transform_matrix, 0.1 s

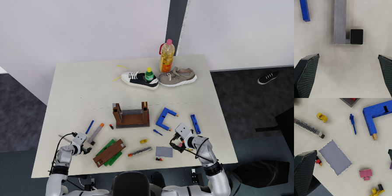R 254 -200 196, 42 48 -77, 69 -72 -7, 82. L 275 292 46, 41 -28 -87, -55 -83 1, 69. Camera 36 -40 1035, 47 -3 -88, -5 -100 1
right matrix: 0.586 0.695 0.417 0.254 0.507 -0.716 0.480 -0.200 0.632 -0.071 -0.772 0.196; gripper: 0.082
left matrix: 0.725 -0.553 0.410 0.275 -0.479 -0.833 -0.278 0.292 0.496 0.005 -0.869 0.046; gripper: 0.069

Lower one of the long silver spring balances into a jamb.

left matrix: 0.721 -0.560 0.408 0.279 -0.482 -0.828 -0.286 0.289 0.498 0.009 -0.867 0.038; gripper: 0.064
